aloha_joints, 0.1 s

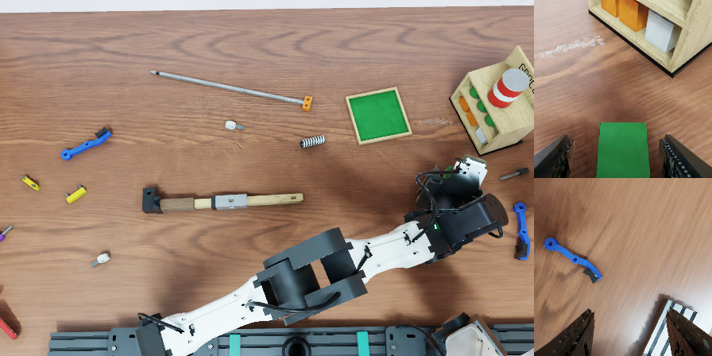R joints -57 60 59 -66 2 5, 117 -447 210, 18 -37 -91, -89 -45 0, 43. L joints -70 151 114 -4 -39 -28, 327 -308 38, 80 -33 -50, -38 -92 -1, 49. Camera 22 31 905, 33 3 -94, 0 -100 -4
[-1.225, 2.634, 1.998, -0.068, -0.675, -0.494, 0.52, -0.993, 1.041, 1.031, -1.149, 0.027, 0.083, 0.46]

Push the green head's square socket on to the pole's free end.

[-1.226, 2.640, 2.013, -0.069, -0.669, -0.495, 0.53, -0.993, 1.041, 1.031, -1.149, 0.027, 0.083, 0.47]
